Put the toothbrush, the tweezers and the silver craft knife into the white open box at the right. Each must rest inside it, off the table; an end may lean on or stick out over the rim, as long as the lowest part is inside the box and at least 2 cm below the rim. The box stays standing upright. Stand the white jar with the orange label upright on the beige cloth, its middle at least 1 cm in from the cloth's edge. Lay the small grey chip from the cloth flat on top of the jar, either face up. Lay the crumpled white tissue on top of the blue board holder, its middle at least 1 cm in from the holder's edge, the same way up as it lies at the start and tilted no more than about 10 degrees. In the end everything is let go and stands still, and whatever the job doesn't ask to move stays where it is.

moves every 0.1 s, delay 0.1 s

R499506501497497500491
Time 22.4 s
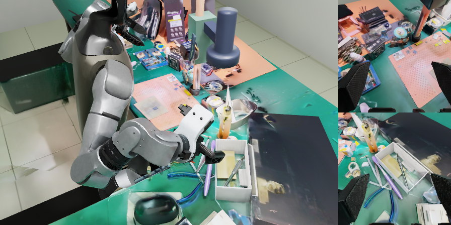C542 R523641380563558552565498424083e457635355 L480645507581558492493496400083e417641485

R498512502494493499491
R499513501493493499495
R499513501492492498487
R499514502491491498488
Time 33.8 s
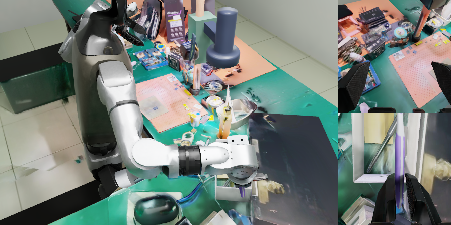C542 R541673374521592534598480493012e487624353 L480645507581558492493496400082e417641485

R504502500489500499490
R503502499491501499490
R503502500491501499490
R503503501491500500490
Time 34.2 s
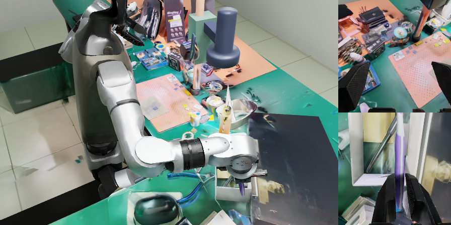C542 R541674375520595525598481496012e489623353 L480645507581558492493496400082e417641485

R503503501492500500490
R502503499493500500490
R501502499493500500490
R501502499495500499514
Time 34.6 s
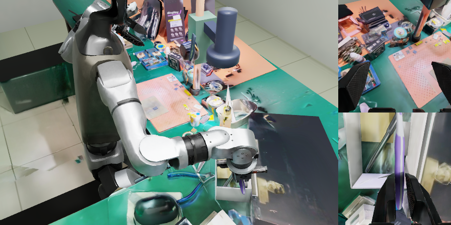C542 R542675375519597517598481498012e490623354 L480645507581558492493496400082e417641485

R501501499497500499508
R502500498499500499505
R504498498
R505498499
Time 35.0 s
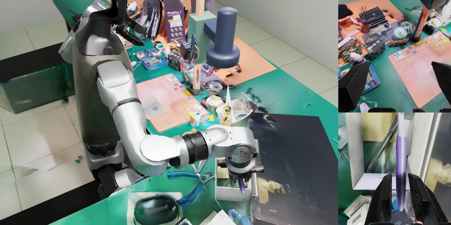C542 R541676375518597515598482498021e490623354 L480645507581558492493496400082e417641485

R504498499
R503499499
hold
hold
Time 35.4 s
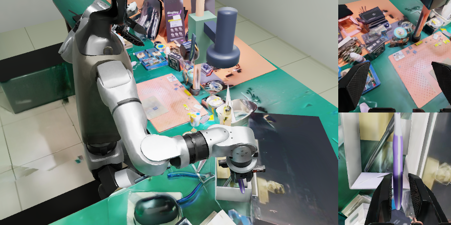C542 R542676375519597514598481498021e491623354 L480645507581558492493496400082e417641485

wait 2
R500494501
R499488502
R499483503
R499482504
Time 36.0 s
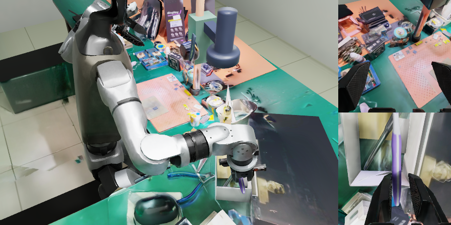C542 R542674375520597513598480498021e491622354 L480645507581558492493496400082e417641485

R498484504
R496489509503503500492
R493494513505505500492
R491497516506506500494e496496497
